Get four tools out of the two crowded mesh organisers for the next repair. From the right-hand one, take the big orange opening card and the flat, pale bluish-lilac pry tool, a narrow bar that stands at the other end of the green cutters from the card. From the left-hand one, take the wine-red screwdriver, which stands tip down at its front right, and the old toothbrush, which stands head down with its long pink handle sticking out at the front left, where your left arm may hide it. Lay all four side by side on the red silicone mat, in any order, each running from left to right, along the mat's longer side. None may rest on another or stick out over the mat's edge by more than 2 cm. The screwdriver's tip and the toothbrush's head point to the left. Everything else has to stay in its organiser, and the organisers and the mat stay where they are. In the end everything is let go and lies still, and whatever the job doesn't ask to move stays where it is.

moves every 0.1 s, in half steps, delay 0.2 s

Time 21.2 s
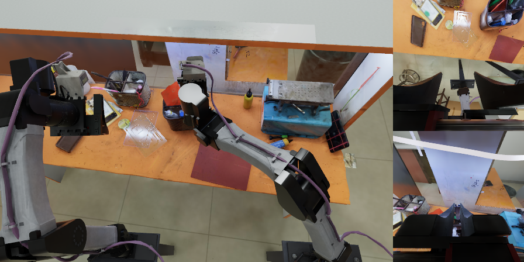C562 R479643378497500600600502503013 L411636324504590544600497497087

R498504500
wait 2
R501488479497498497490
R504472456494494491490
R509466442488488484490
R515448441488482482490
R517456451485478481490
R513476458480474478490
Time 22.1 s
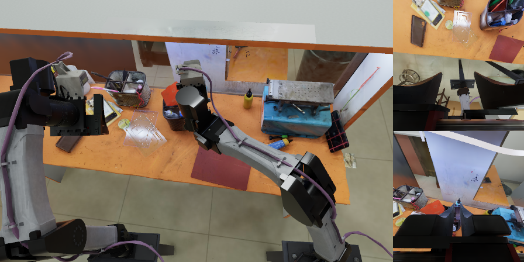C562 R481644370494510599599491507013 L411636324504590544600497497087

R504506464476470477490
R499522467474468477490
R495524470473468480490
R497520472473470482490
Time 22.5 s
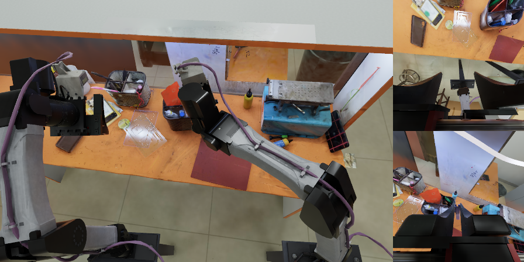C562 R483645363484527595595477522013 L411636324504590544600497497087

R496514474474472486490
R495502481475472489490
R496504484475472491490
R495514487473474490490
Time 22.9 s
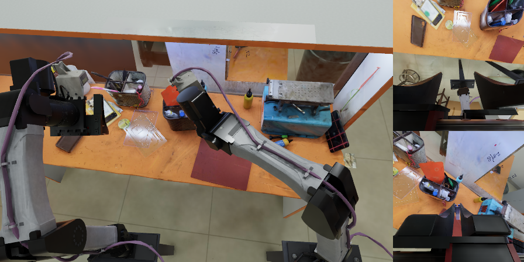C562 R484656355478550584585469541013 L411636324504590544600497497087

R494528485471474488490
R490540486470472486490
R490558486468472485490
R492566485465472484490
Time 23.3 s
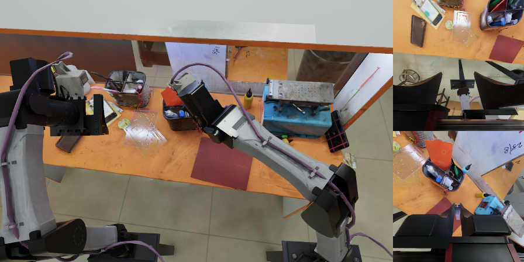C562 R486659350474565571576469557013 L411636324504590544600497497087

R495564487465472484490
R497558486467472483490
R497554486468470485490
R497556486468470485490
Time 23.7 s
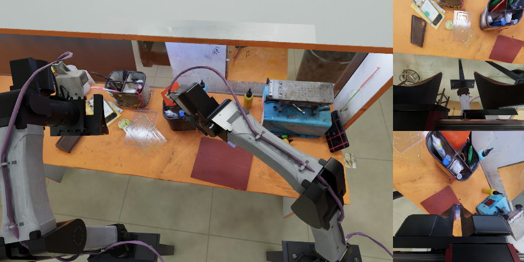C562 R487669344476582552564472572013 L411636324504590544600497497087

R498558484468470485490
R500562484467470483490
R502564481465470484490
R502566481465472484490
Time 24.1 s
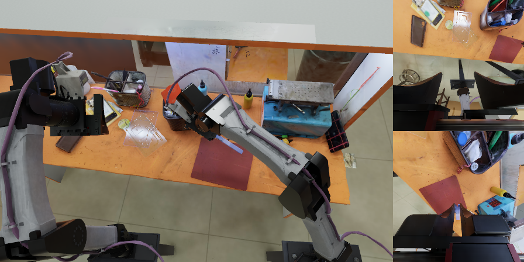C562 R489678339482593533549480585013 L411636324504590544600497497087

R502570481466474485490
R502572481468474487490
R502574483471476488490
R501570485475480491490
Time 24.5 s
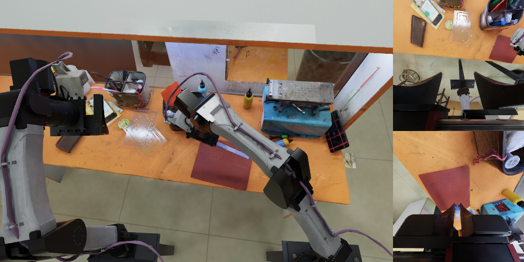C562 R491688334491599513535491593013 L411636324504590544600497497087

R496554493483486496490
R495548497487492499490
R494544501492496502490
R494546501494498501490
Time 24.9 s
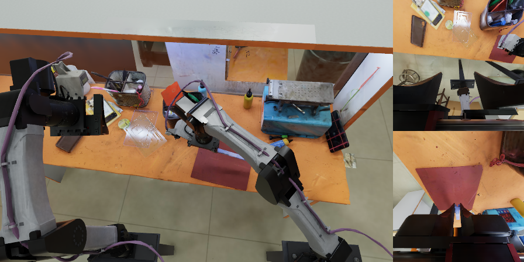C562 R492696331496600503527498596013 L411636324504590544600497497087

R499550496492498500490
R503544495492500500490
R501540496492500500490
R501534496492500502490
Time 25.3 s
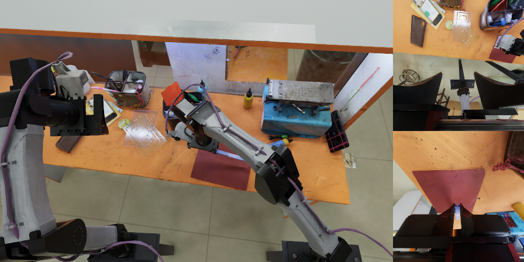C562 R492700332496600503527498596013 L411636324504590544600497497087

R500534498494500501490
R501536496494500501490
R500528498494500501490
R501518498494500501490
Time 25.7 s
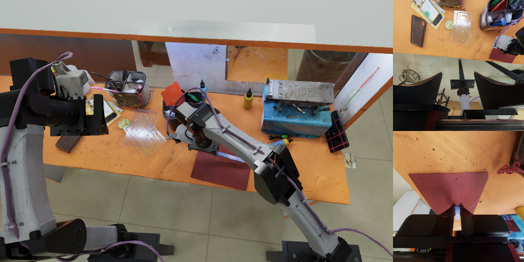C562 R492704332496600502526499596013 L411636324504590544600497497087

R501514498
R500514498
R501512498
R500510500
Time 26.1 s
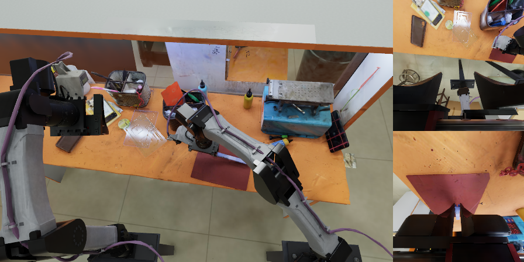C562 R492705331497600502526499596013 L411636324504590544600497497087

R500510500
R500510498
R500510500
R502510500
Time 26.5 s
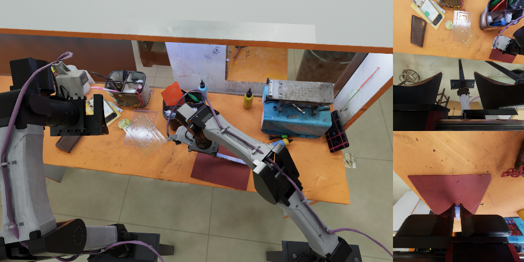C562 R491705331495600501526500597013 L411636324504590544600497497087

R504508499
R504508501
R504508501
R504506501
R502504501
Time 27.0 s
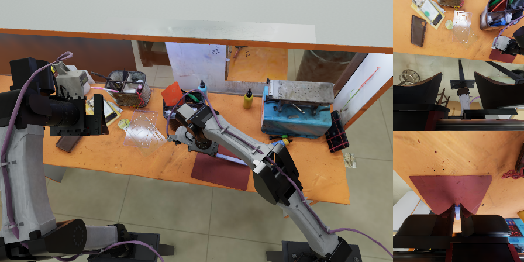C562 R491706331495600500526501597013 L411636324504590544600497497087

hold
hold
hold
hold
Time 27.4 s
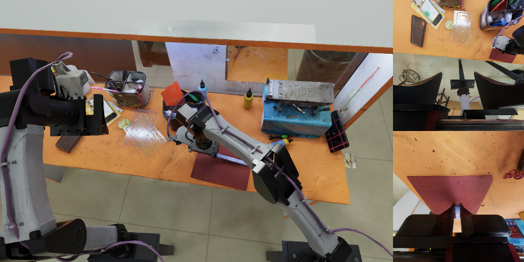C562 R491707331496600500526501597013 L411636324504590544600497497087

hold
R500504500
R500510500
R500514500
R502514500
R501510498500500498519
R501506498500500498519
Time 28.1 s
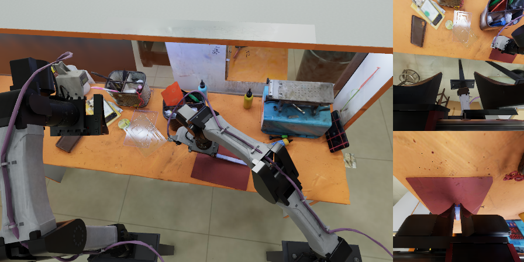C562 R491708331495600500526501597013 L411636324504590544600497497087

R501506498500500498515
R502504500
hold
hold
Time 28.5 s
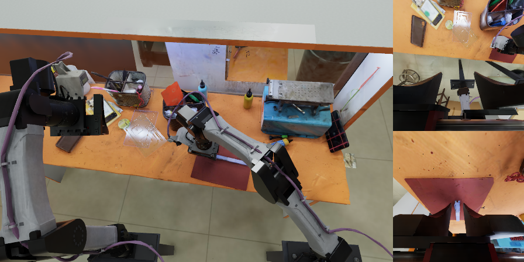C562 R491708331495600500526501597031 L411636324504590544600497497087

R502490500
R502480500
R499462502
R495446505
R482424512508502508500
R478408511511502514500
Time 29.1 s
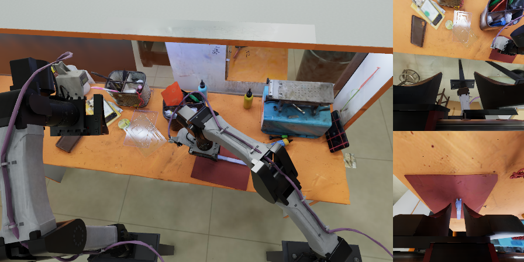C562 R493706330498600497526503596031 L411636324504590544600497497087

R464404513520506522500
R453402511525508529500
R461406507523508527500
R456394506526510533511 L497510515508494498500
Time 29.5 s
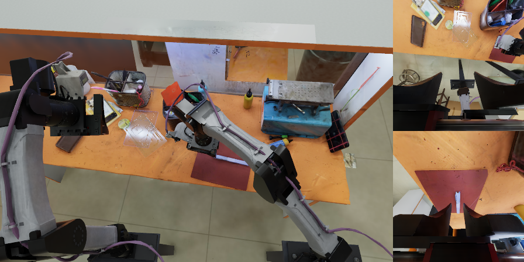C562 R490699332493600502527500596031 L411636324504590544600497497087

R448398508530512538511 L493518532516486496500
R443408511530514542517 L492530543521478493495
R447412510529514543510 L490534545524472490495
R454416515529514543516 L487536548528468487487
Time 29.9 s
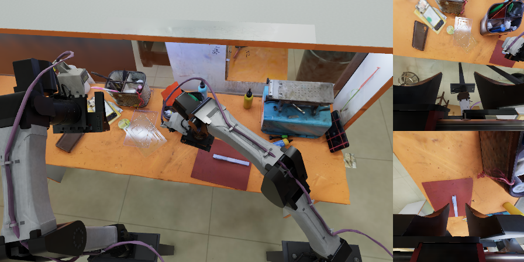C562 R483690337476595518533490594045 L410639330503586552600497500085

R457418518526514541510 L483538551530464487490
R463420519526516541516 L479540550530462487484
R466418520526516541510 L479540550530460487489
R473416517526516539515 L477540549529460485483
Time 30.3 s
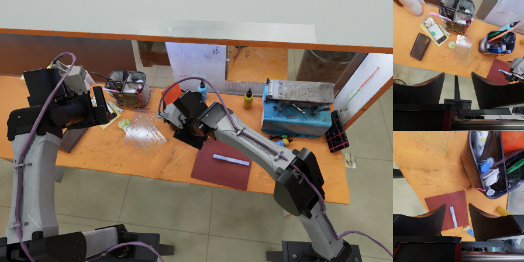C562 R475684343459584535542483589065 L408645342499574568599490512068

R477412518526514539509 L476542547529460485489
R479410515528514541513 L478542546529460485484
R481410515528516541508 L478544544529460485490
R485410514528516541505 L476544545529460485488
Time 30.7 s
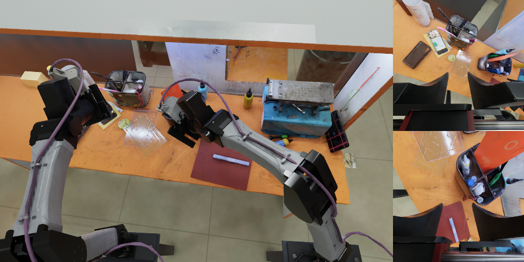C562 R469679348445568548550481584082 L405652353490559580595481526048

R484412512529516543500 L478550544529462483494
R486416511527514543500 L478560548527462483500
R486422511527514543500 L476570547525464484500
R485428514527514543500 L476572545525464484500
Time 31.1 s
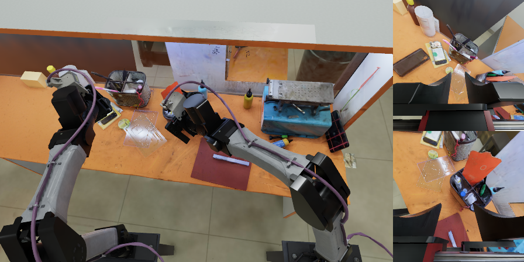C562 R466672353436546561559479578087 L401656363478541589587468536036

R488436517525514544500 L473570543527462483500
R489448525525512544500 L473568541527462483500
R489468531522512542500 L472568539527462483500
R493506541518512535500 L473564533523466484500
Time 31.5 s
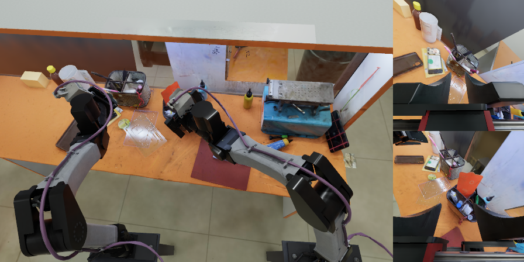C562 R463663357431517571568481571087 L398664374466524591579454541036

R498540544510512524500 L475558524519470485500
R504546542506512517500 L479548517516474488500
R507528539504512516500 L483538514512480489500
R506506534505510513500 L486530511506484492500
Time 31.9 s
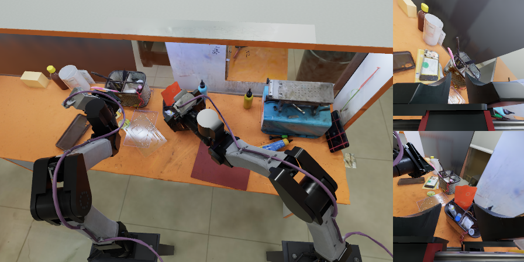C562 R460666363433497574573485566087 L394671380455513588570443544036

R501490529505508513500 L488520511507488494500
R498478527505506513500 L491508512507490496500
R496466528508506515500 L492502516507492496500
R495460530508506517500 L492498518509494496500
